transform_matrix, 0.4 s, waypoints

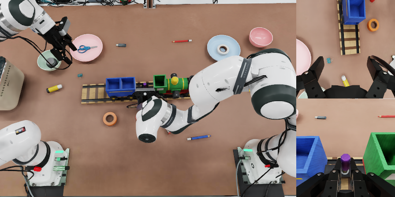R 338 38 88, 86 3 -51, 4 -100 0, 18. L 428 372 244, -25 -37 -89, -97 3 26, 87. Camera -94 16 1035, 36 1 -93, -1 -100 -1
right matrix: 0.505 0.035 0.862 0.338 0.016 -0.999 0.031 0.038 0.863 -0.002 -0.505 0.088; gripper: 0.018
left matrix: 0.069 -0.966 -0.251 0.428 -0.928 0.030 -0.371 0.372 0.366 0.258 -0.894 0.244; gripper: 0.087

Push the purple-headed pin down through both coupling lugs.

right matrix: 0.507 0.037 0.861 0.338 0.016 -0.999 0.033 0.040 0.862 -0.003 -0.507 0.082; gripper: 0.000
left matrix: 0.069 -0.966 -0.251 0.428 -0.928 0.030 -0.372 0.372 0.367 0.258 -0.894 0.244
